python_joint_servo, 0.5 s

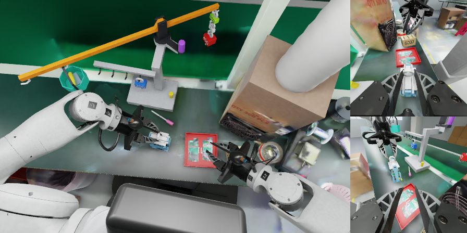R joints -95 -10 35 -125 34 -4 3, 240 -86 148, 39 74 -54, 89 -46 0, 32. L joints 93 -29 -57 -109 -17 2 -54, 247 92 132, -4 -78 -62, -100 5 0, 27. Camera 107 6 907, 27 5 -96, 20 -98 0
right.servo_j([-1.651, -0.168, 0.607, -2.184, 0.599, -0.069, 0.056])
right.gripper.move(0.032)
left.servo_j([1.622, -0.506, -0.998, -1.895, -0.294, 0.038, -0.939])
left.gripper.move(0.027)

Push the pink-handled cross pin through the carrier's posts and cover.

right.servo_j([-1.444, -0.657, 0.549, -1.897, 0.431, 0.255, 0.205])
right.gripper.move(0.030)
left.gripper.move(0.000)
